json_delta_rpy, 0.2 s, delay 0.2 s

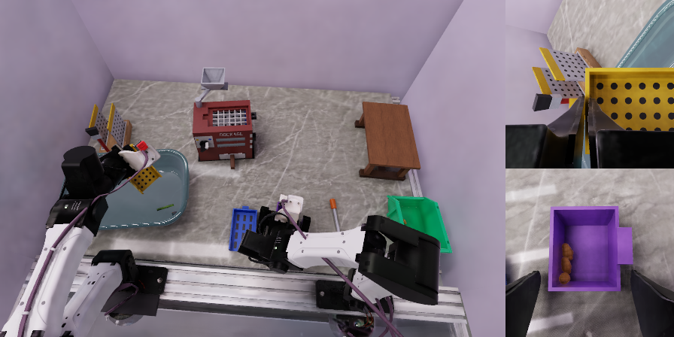R 183 -110 27, 83 -14 -54, -17 -99 0, 85. L 287 333 199, 91 -9 -41, -38 -55 -74, 3. Camera -104 -37 849, 49 3 -87, 7 -100 1

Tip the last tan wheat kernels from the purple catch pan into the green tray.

{"right": {"grip": 1.00}, "left": {"position": {"x": -2.0, "y": -3.0, "z": 2.8}, "rotation": {"roll": 1.8, "pitch": -1.0, "yaw": -0.1}, "grip": 0.00}}
